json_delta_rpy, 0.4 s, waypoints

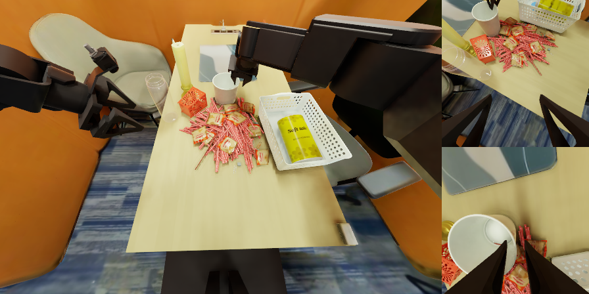R 733 -67 88, 27 4 -96, -17 -98 -8, 29. L 464 226 187, 29 -55 -79, -88 -47 1, 81. Base. Camera 221 24 443, 51 -2 -86, -2 -100 1

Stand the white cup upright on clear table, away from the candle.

{"right": {"position": {"x": 2.4, "y": 1.0, "z": -10.5}, "rotation": {"roll": 0.0, "pitch": 0.1, "yaw": 0.1}, "grip": 0.30}, "left": {"position": {"x": 0.0, "y": -0.2, "z": 0.1}, "rotation": {"roll": -0.1, "pitch": 0.0, "yaw": 0.0}, "grip": 0.82}}
